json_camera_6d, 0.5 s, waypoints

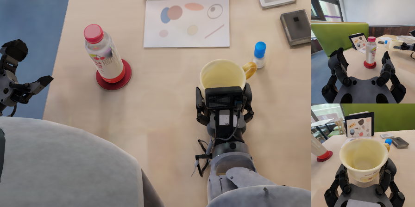R 142 -35 868, -3 -85 53, 100 -6 -3, 98. L -254 -95 849, 72 -69 -3, 63 67 -40, 103. Camera 867, -14 -41 -90
{"right": {"position": [0.142, -0.035, 0.868], "rotation": [-0.061, -0.525, -0.849, 0.998, -0.061, -0.034], "gripper": 0.098}, "left": {"position": [-0.254, -0.095, 0.849], "rotation": [-0.298, -0.265, -0.917, 0.627, 0.670, -0.398], "gripper": 0.103}}

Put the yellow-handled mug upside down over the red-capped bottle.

{"right": {"position": [0.012, -0.107, 0.775], "rotation": [0.295, -0.626, -0.722, 0.827, -0.212, 0.521], "gripper": 0.072}, "left": {"position": [-0.254, -0.095, 0.849], "rotation": [-0.299, -0.264, -0.917, 0.626, 0.671, -0.398], "gripper": 0.103}}
